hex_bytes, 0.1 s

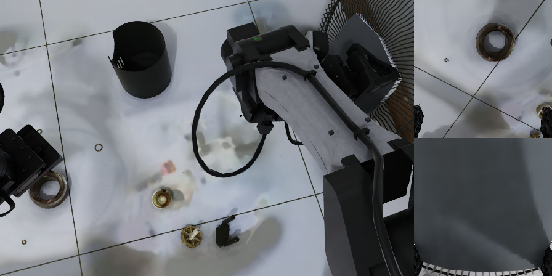R 229 616 316, 90 37 23, 33 -92 22, 93. L -252 637 185, -2 100 8, 69 -4 72, 93. Camera 787, 0 93 38, 100 0 0

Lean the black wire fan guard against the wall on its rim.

7DB8037A880380580C000800800800800800800000
